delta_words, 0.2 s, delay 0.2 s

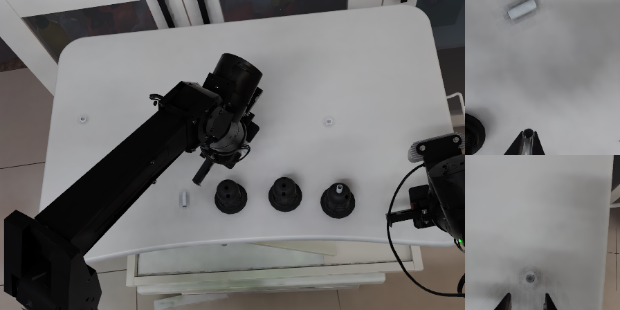R 195 808 283, -9 82 57, 99 0 16, 24. L -98 782 371, 6 96 28, 61 -25 75, 7. Camera 849, -12 90 41, 99 13 0

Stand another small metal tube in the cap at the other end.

R right 0 tipaway 0 open 1 L left 13 up 22 near 44 tipaway 17 cw 6 tipleft 6 close 7
